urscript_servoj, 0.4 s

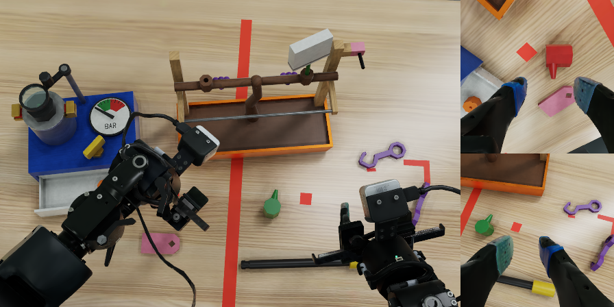R joints -32 34 -2 115 27 2 -28, 253 -176 149, 74 22 -64, 28 -96 0, 23. L joints -22 -21 44 82 -29 -3 77, 273 82 66, 12 -10 -99, -63 -77 -1, 45. Camera 54 -15 910, 33 2 -94, 6 -100 0
servoj([-0.5521, 0.5875, -0.0344, 2.0055, 0.4652, 0.0311, -0.4818]) # right
rq_move(194) # right
servoj([-0.3893, -0.3649, 0.7608, 1.4374, -0.5109, -0.0437, 1.3362]) # left
rq_move(133) # left

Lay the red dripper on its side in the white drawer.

rq_move(195) # right
servoj([-0.3999, -0.3140, 0.7880, 1.3897, -0.4864, -0.0163, 1.3366]) # left
rq_move(132) # left
